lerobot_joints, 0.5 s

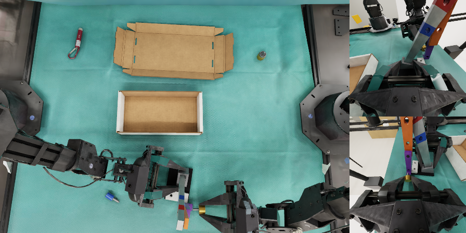R joints 50 22 38 -109 43 148, -246 -81 37, -1 86 -51, 100 0 -3, 21. L joints -25 31 36 -22 -52 12, -167 -17 34, -14 -95 -30, -99 16 -5, 41. Camera -130 9 684, 20 -2 -98, 1 -100 2
{"right_j1.pos": 50.4, "right_j2.pos": 22.0, "right_j3.pos": 37.8, "right_j4.pos": -109.2, "right_j5.pos": 43.3, "right_j6.pos": 148.1, "right_grip.pos": 29, "left_j1.pos": -25.3, "left_j2.pos": 31.1, "left_j3.pos": 36.4, "left_j4.pos": -22.2, "left_j5.pos": -51.8, "left_j6.pos": 12.1, "left_grip.pos": 54}

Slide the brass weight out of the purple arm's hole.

{"right_j1.pos": 54.6, "right_j2.pos": 23.2, "right_j3.pos": 36.9, "right_j4.pos": -99.4, "right_j5.pos": 47.8, "right_j6.pos": 146.3, "right_grip.pos": 0, "left_j1.pos": -25.4, "left_j2.pos": 30.1, "left_j3.pos": 36.9, "left_j4.pos": -22.6, "left_j5.pos": -50.2, "left_j6.pos": 12.4, "left_grip.pos": 83}
